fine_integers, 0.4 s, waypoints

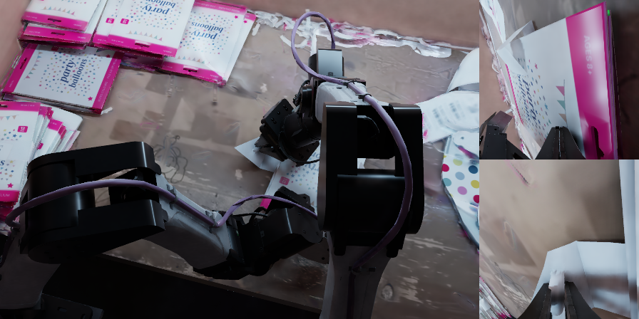R 381 -51 27, 4 58 -82, -39 -74 -54, 8. L 293 -144 25, 79 -29 -53, -49 22 -84, 0. Camera -78 -127 833, 46 12 -88, 25 -97 0
38090,-5130,2745,-24727,5231,1144,833,29262,-14350,2532,-13074,19445,-10426,0

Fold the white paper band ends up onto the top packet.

37601,-6709,5418,-23337,4287,1907,0,29267,-14162,2151,-13029,19822,-10331,0
